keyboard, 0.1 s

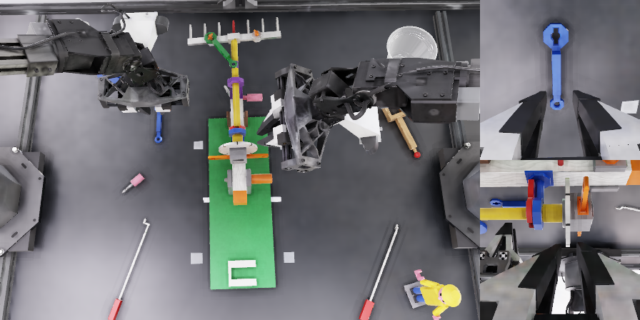R 27 629 227, -58 82 -1, 4 1 -100, 12. L -170 737 315, 0 100 0, 100 0 1, 21. Camera 800, -1 96 29, 100 1 0

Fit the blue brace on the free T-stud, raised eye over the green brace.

-
